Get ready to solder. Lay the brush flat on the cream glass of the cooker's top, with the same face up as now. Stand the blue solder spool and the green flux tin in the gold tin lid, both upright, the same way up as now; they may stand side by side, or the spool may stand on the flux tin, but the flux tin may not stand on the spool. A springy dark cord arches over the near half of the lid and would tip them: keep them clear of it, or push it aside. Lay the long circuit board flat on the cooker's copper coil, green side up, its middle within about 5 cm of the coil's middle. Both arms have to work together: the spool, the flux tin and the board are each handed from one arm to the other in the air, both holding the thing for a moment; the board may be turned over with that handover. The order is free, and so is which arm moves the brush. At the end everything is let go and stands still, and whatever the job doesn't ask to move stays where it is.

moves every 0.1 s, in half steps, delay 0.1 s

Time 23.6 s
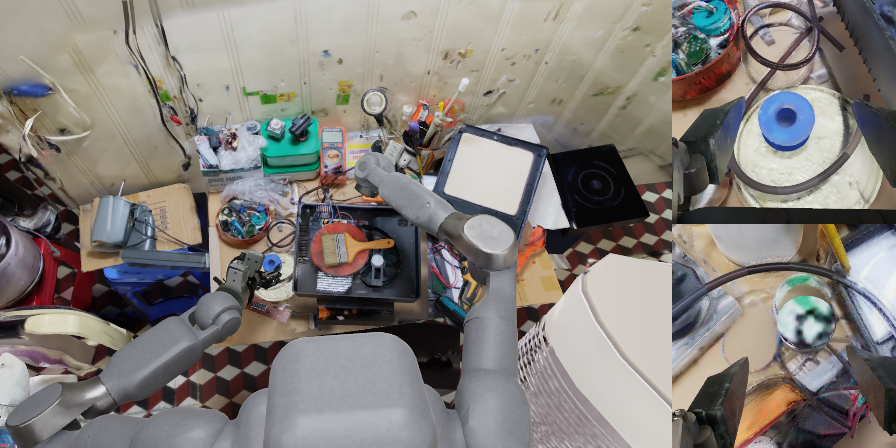C564 R552809433534585539582493443064e577712336 L456803369520570568595503469067e373730259

R511514496494504499500
R511514498494504499500
R509512498
R505508497
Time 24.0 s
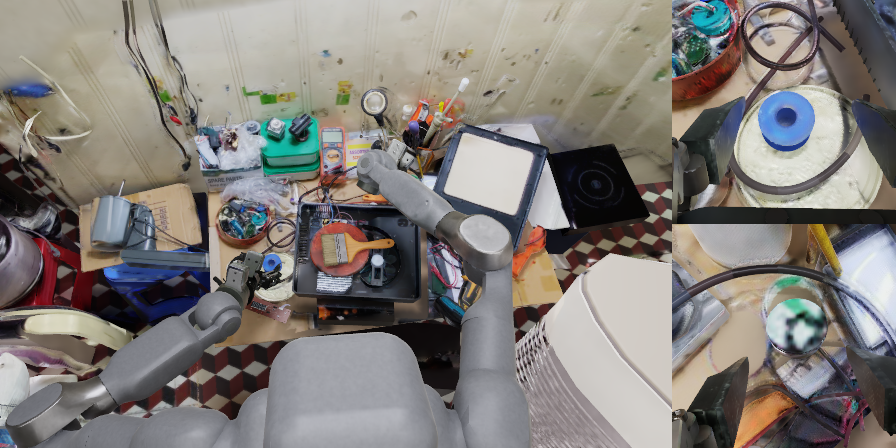C564 R554811433536586536581491442064e575713336 L456803369520570568595503469067e373730259

R501506496
R499506496
R499506496
R499506496
R499504496
R500504498
hold
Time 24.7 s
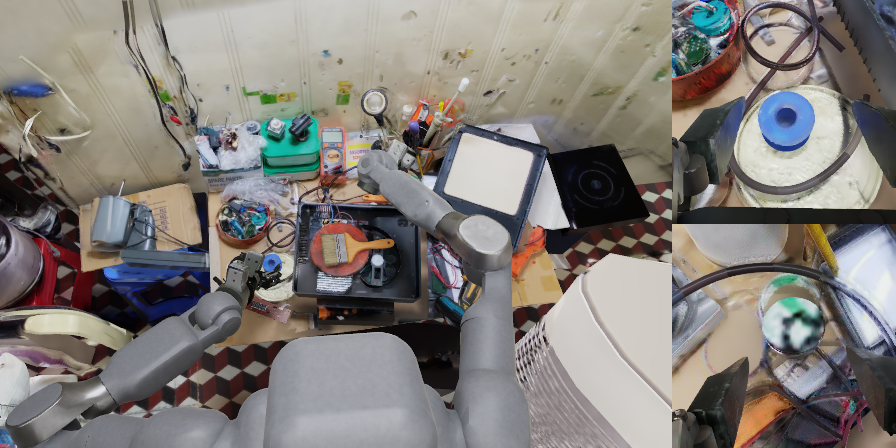C564 R554812433536586536580491441064e574714336 L456803369520570568595503469067e373730259

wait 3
R506518508
R511532513
R514530509
R513524507
R510522508
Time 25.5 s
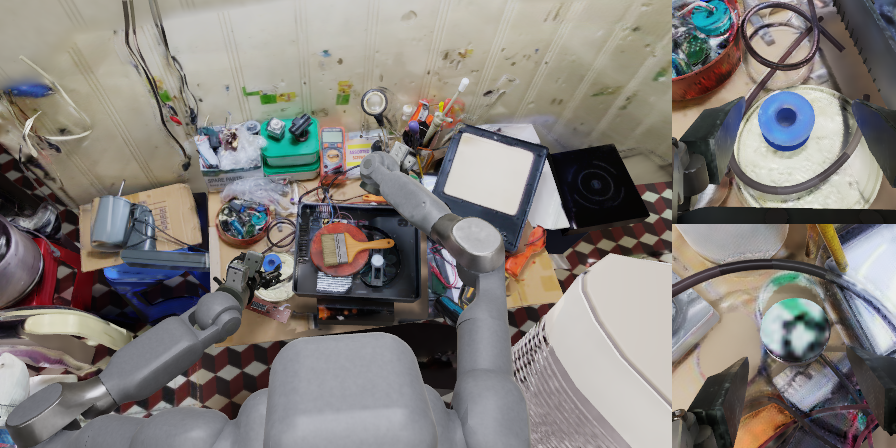C564 R556817435535587535580491441064e572716336 L456803369520570568595503469067e373730259

R510522508
R509518506
R509514506
R507510506
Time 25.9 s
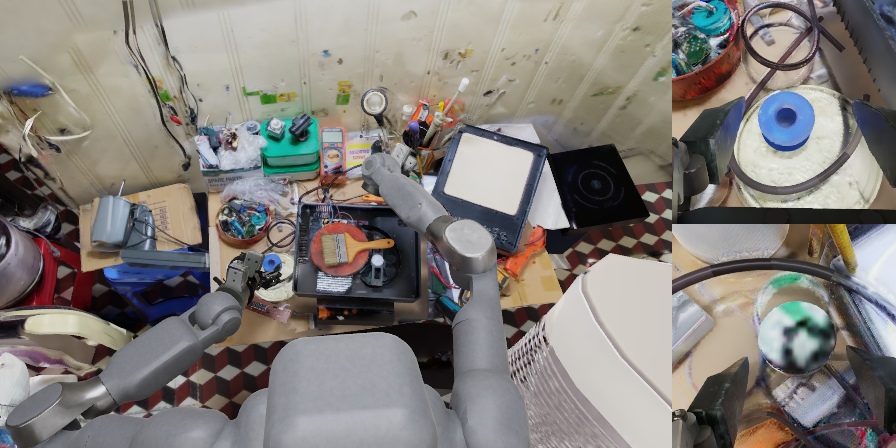C564 R557821436535587535580491441064e569718336 L456803369520570568595503469067e373730259

R507510506
R505512505
R505512503
R504506501500500500477
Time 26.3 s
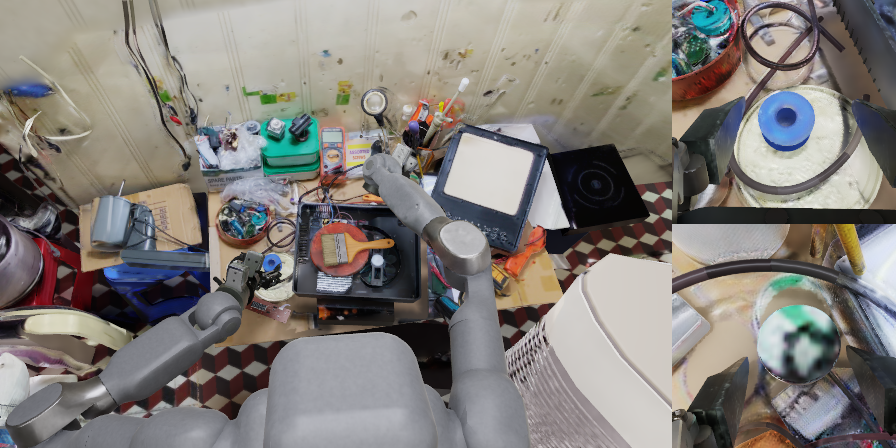C564 R558823437535587535580491441064e566720336 L456803369520570568595503469067e373730259

R504502501500500500477
R502500502500500500482
R502500500500500500489
R500500500500500498489
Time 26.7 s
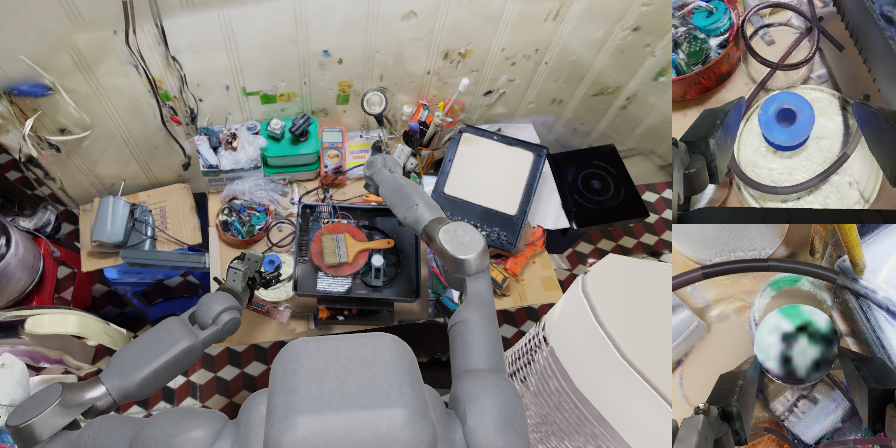C564 R558823437535587535580491441052e566720336 L456803369520570568595503469067e373730259

R500500500500500500489
hold
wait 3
R490474490 L500492500500506500500
R480448479 L502484500502512500500
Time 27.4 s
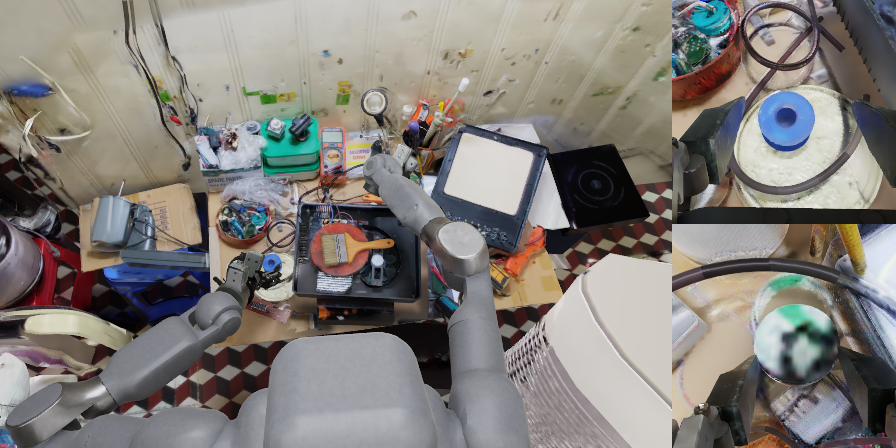C564 R558823437535587535580491441052e567719336 L456803369521570568595503468067e372730259

R472442486 L497484503503512503500
R461440489503490503490 L498482502502514502500
R456440488504482501490 L498480500502516500500
R455442490504482501490 L495478503504514501500
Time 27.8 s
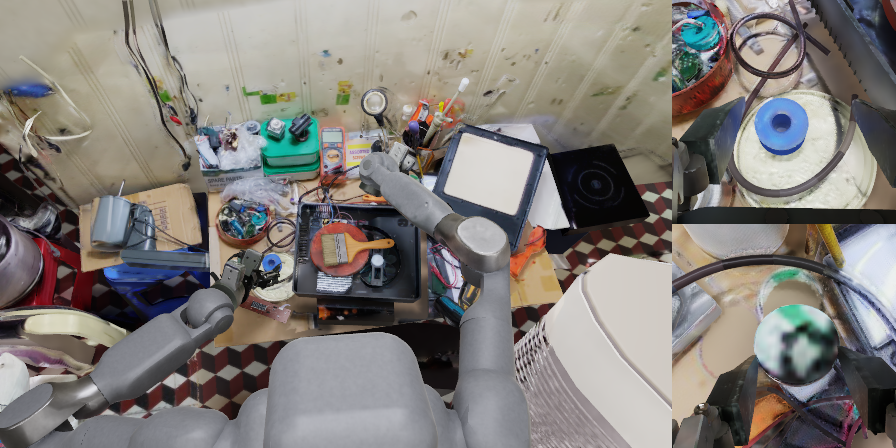C564 R554813433534587536582491444052e575714336 L456799369528569567591504458067e370725258

R450448493505476503490e541482493 L498476502504518501500
R448452494505470503490e543486491 L498470502503524503500e485458501
R442454493507466506490 L495466505505524503500e485458501
R437452496507464506490 L494466507505524503500
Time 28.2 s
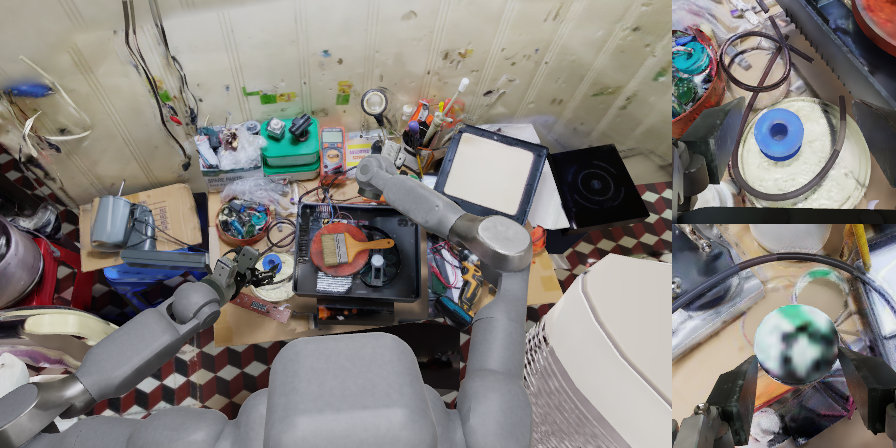C564 R545804431525586544591494459052e584710335 L457794368537568563583506445067e368719258

R441452491507464504490 L499472504504524501500
R444454485508464502490 L498472508504522501500
R446460476506462499490 L500474508503522503500
R449464472506460499490 L504472509505524503500
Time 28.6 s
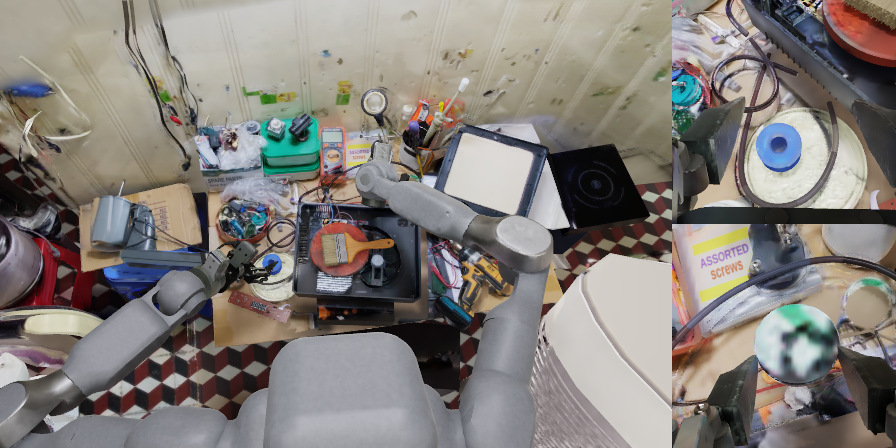C564 R533796429511584553599498484052e591705333 L458788369548567557572508431067e366714258

R452466467506460499490 L506474512506524501500
R457468462504462499490 L508476512506524501500
R458472458505462497490e535484483 L510480512504522501500
R461474456507462495490e532484485 L514480511504522501500
